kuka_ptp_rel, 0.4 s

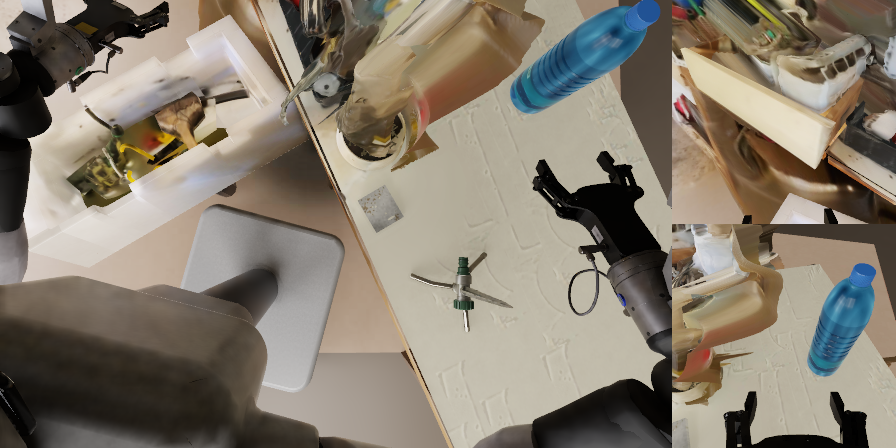R joints -24 41 59 -118 12 54 71, 364 -433 241, 77 30 -57, 38 -92 3, 70. L joints 7 17 3 -126 -23 59 8, 473 215 119, 82 -12 -56, -14 -99 -1, 70. Camera 194 -151 717, 5 -3 -100, 26 -96 4

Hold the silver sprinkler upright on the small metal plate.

R: PTP_REL {A1 -4.71, A2 -10.88, A3 6.35, A4 -0.39, A5 0.12, A6 -10.77, A7 2.68}
R: GRIP(35.4)
